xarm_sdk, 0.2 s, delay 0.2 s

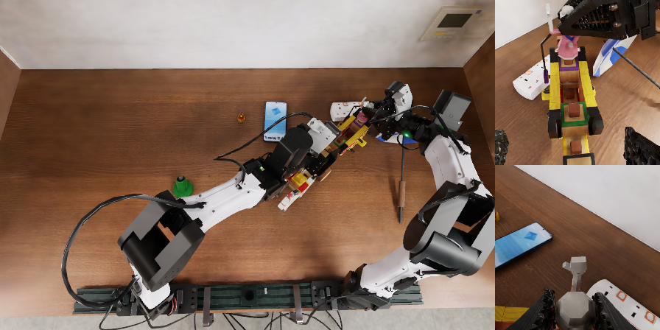R 460 -317 193, 71 58 -40, 65 -75 7, 21. L 361 -186 195, 56 -74 -36, -80 -60 -1, 74. Camera 14 29 860, 39 -2 -92, -2 -100 1
right.set_servo_cartesian([460.1, -317.4, 193.0, 169.5, -66.0, 50.6])
right.set_gripper_position(193)
left.set_servo_cartesian([360.9, -186.1, 195.5, -178.9, -68.6, -54.1])
left.set_gripper_position(671)

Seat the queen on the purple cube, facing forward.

right.set_servo_cartesian([460.7, -317.8, 191.9, 170.1, -65.7, 50.0])
right.set_gripper_position(93)
left.set_servo_cartesian([360.6, -186.0, 195.3, -178.9, -68.6, -54.1])
left.set_gripper_position(669)
